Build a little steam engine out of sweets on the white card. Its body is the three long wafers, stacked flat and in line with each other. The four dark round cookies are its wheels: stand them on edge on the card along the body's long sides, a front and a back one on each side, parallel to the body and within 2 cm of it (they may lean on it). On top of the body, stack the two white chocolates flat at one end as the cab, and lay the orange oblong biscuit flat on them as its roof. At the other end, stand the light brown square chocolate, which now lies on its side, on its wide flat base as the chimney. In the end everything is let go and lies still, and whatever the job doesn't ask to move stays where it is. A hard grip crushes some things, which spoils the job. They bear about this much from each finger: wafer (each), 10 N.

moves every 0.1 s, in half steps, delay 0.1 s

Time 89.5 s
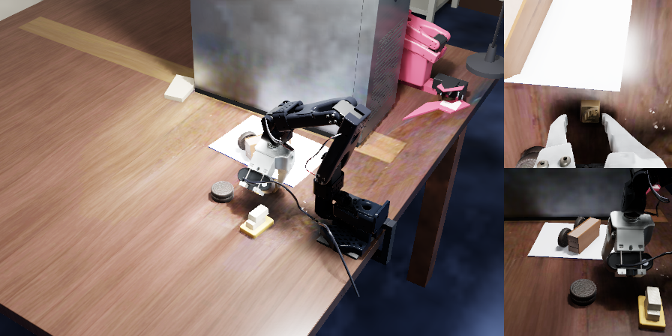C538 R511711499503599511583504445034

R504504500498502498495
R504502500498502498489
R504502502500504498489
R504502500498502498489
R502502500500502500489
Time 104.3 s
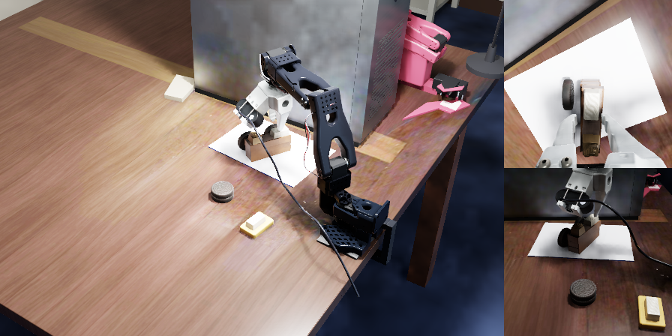C538 R513697527507599511545506411024

R473482465504494504500
R477490463502496504500
R467490447500496504500
R461488445500492504500
R471492441498494504505
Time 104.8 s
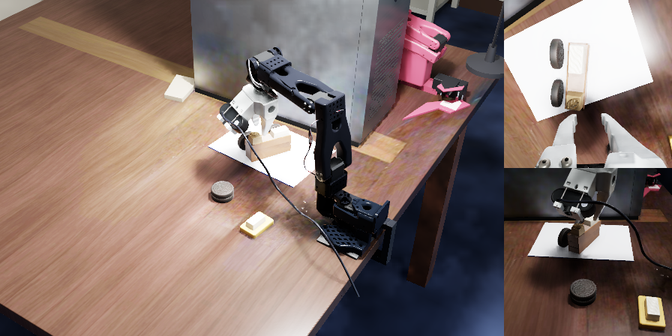C538 R505693516502599513550511414024

R478498431496494500505
R479498434496492500500
R485500434496492498500
R490502428496492498500
R492504432496492498500
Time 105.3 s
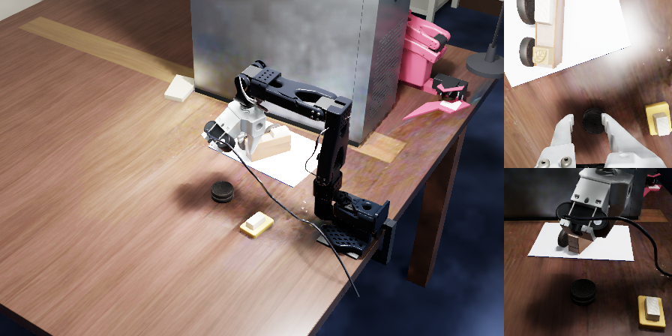C538 R499693499500599511554509416027

R500506432496490496500
R508508428496486494500
R509508434498486494500
R513510442498484494500
R515512450498484496500
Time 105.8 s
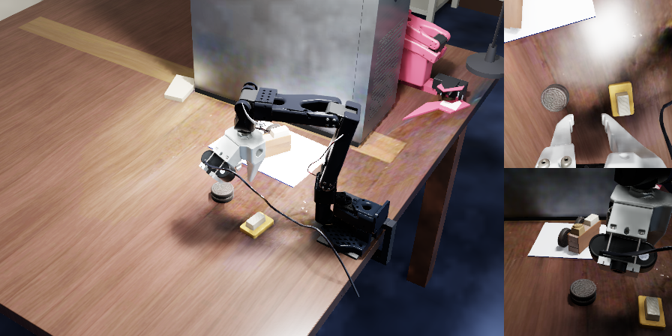C538 R499695482503600508562504422027

R513512460500486496500
R509508466500488498500
R506504478500494500500
R506508486500494500500
R506512486500492500500
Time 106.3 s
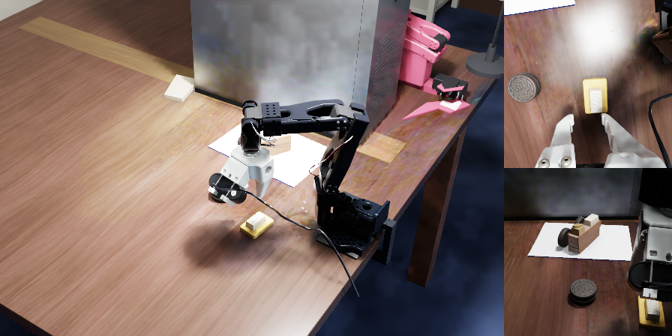C538 R502697474506600508570501429027

R506512488500492500500
R506510490500492502500
R506510490500494502500
R504510490500492500500
R504508490500494500500
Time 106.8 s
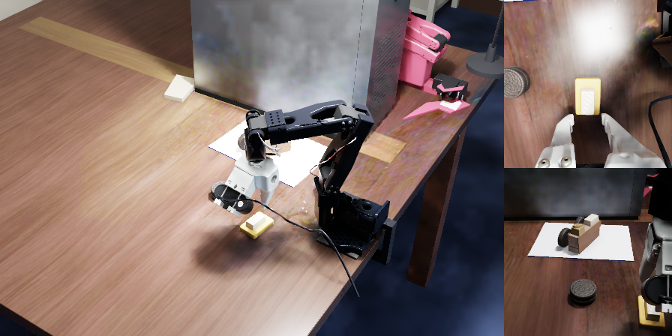C538 R504700471506600508575501434027

R502504494
hold
hold
hold
R500514504
R498524506500502500500
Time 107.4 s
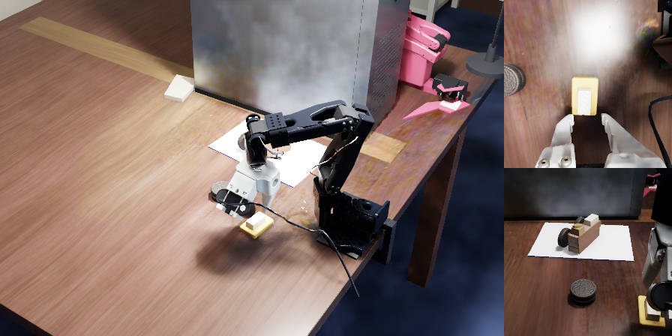C538 R504701470505600508577501436027

R502526506
R502522506500502496500
R502518506
R502514506500504496500
R502514504
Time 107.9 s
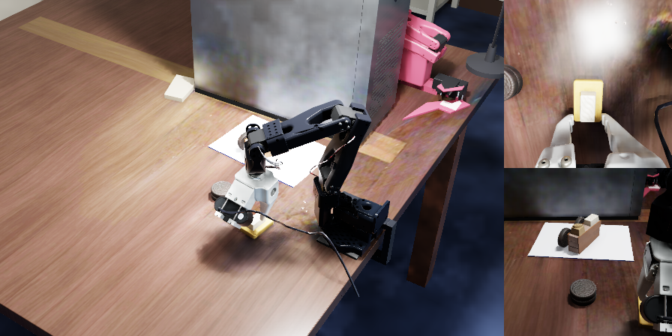C538 R503706471504600508576502435027

R502516504
R504516504
R502512504
R502508504500502498494
R504504504500502498494
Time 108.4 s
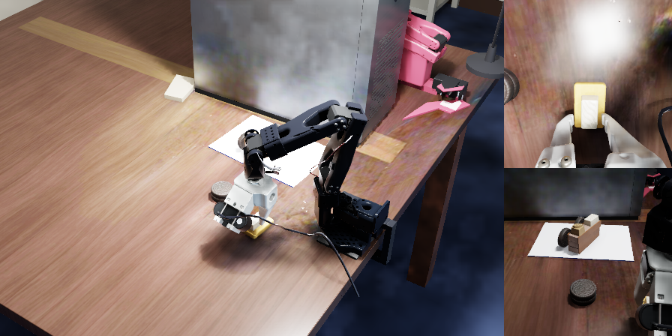C538 R503709471504600509575502434027

R504502502500502498488
R502502502500502498488
R502502502500500498489
R502500502500500498493
R502500502500502498494
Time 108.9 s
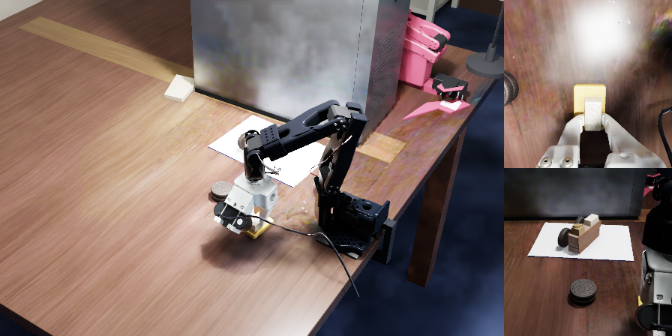C538 R503709471505600509575502434017

R500500500500502498494
R500500500500500498504
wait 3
R496478504500504502500
R492456508500508504500
R483440526498512504500
R477430542498516504500
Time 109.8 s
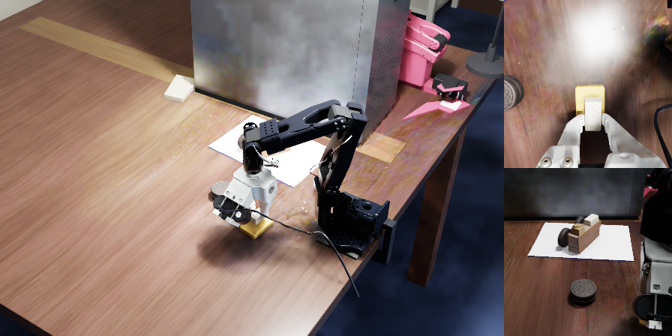C538 R503705473508599508572500431017

R481444556500516506500
R485460562500516508500
R487464562502518508500
R493478538502510506500
R499486542502508506500
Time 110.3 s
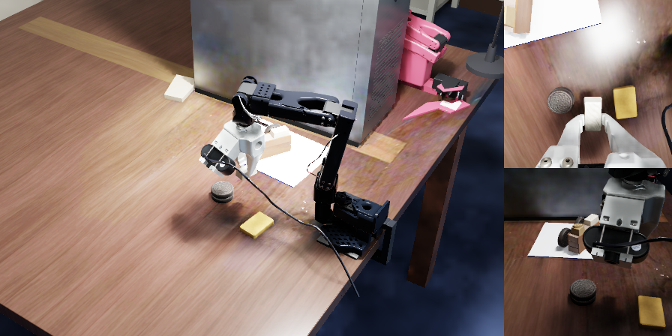C538 R499693487503600508562504421017

R503482560506508508500
R504478570508512512500
R503486542506508508500
R509492542504506504500
R515490560506506504500
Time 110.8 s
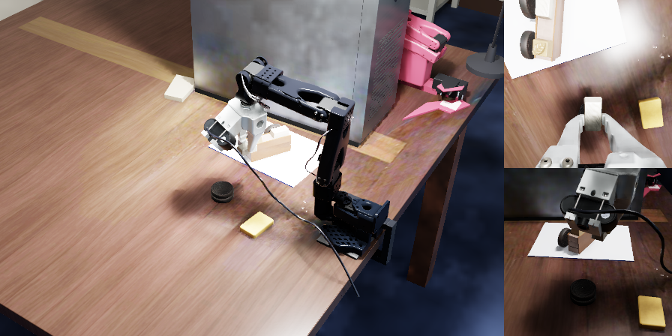C538 R499689500498599511556511418017

R518488570510510504500
R511492546506506504500
R519496544506506502500
R529498555506508500500
R535500563506512498500
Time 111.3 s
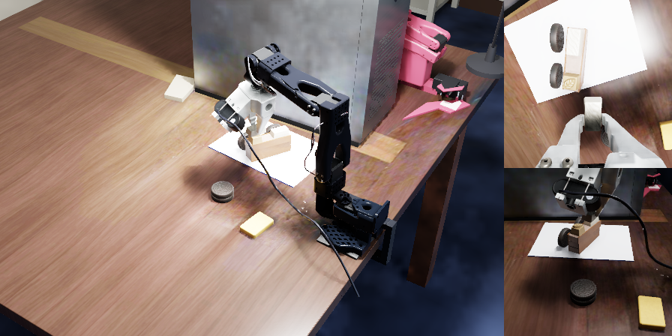C538 R504689514499599515551514415016

R521500542504506500500
R525506535500506498500
R531512537498508496500
R531514535496510496500
R520506522498506498500
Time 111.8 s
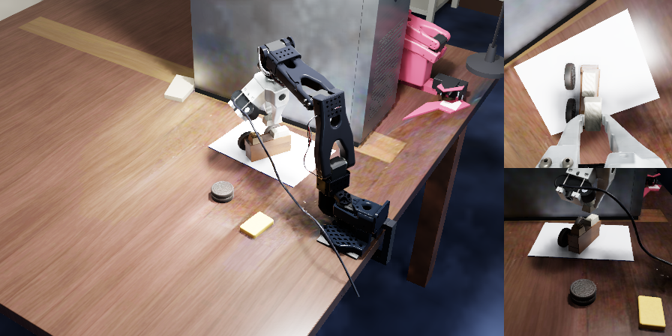C538 R512691525503599515545512411016

R512512514496504498500
R510518508494504496500
R508518506494504496500
R506512508496502498500
R502506504
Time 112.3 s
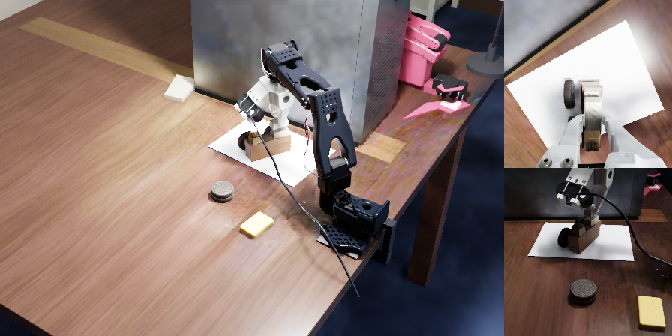C538 R515696528507599510541506409016

R500504502498498500500
R498508500
R498510500498498498500
R496508500
R496506500500498500514
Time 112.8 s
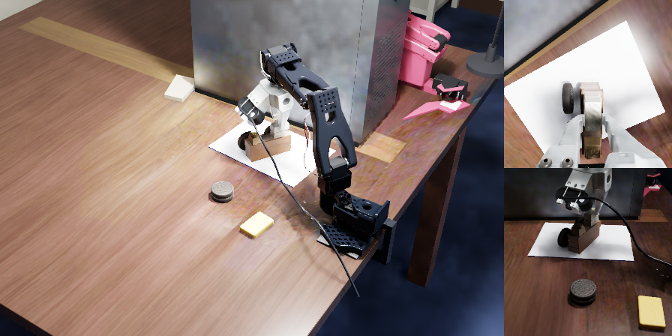C538 R515698528509599507541503409016

R498500500500498500508
hold
hold
hold
R498496500
R498498500
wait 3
R500494500
R500490498502500502500
R492478492508496504500
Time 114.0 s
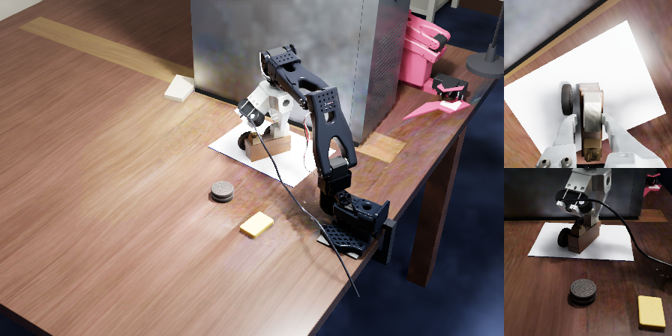C538 R515699528509599507542502409024

R486464488512492506500
R471464469512490508500
R461470453508492508500
R471482465506494506500
R473490461502494504508
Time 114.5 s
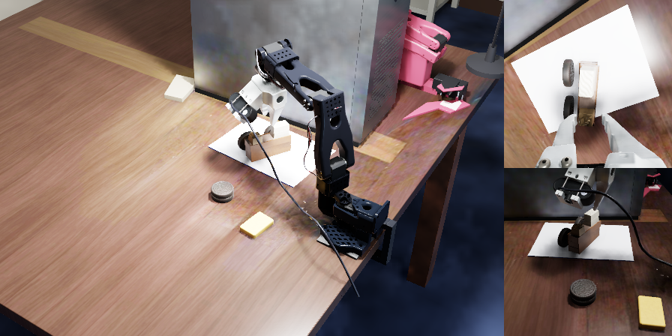C538 R510691522502599515547512413024

R467492445500494504508
R463492441500492506506
R473496437498492502515
R478500431496492500514
R480500432494492500509
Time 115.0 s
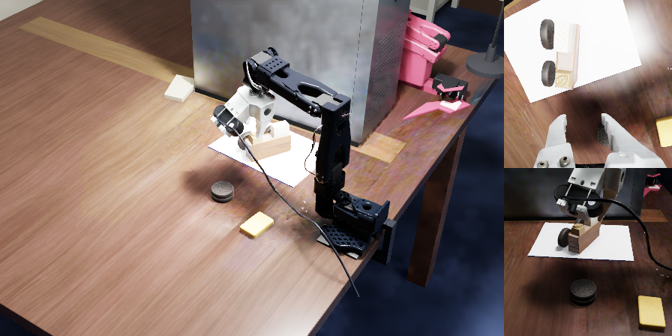C538 R502690508500599513551511415038

R486504430494492498508
R492508428494490496507
R496508430494490496505
R502512432496488494500
R508518430496484492500
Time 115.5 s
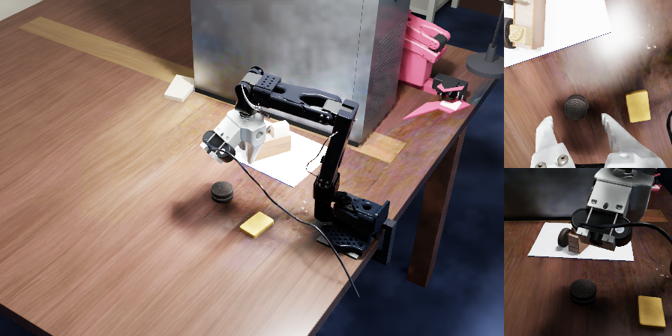C538 R499692490501600509558507419048

R509518436498486492500
R515520442498484496500
R517524452500482500500
R517522460500486500500
R513516468500490500500
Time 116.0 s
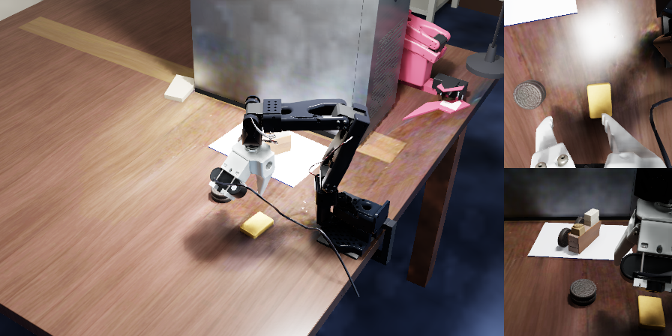C538 R503697476506600507568501427048

R506510480500492502500
R504512486500492502500
R504516488500492502500
R504516490500494502500
R504512492500494500500
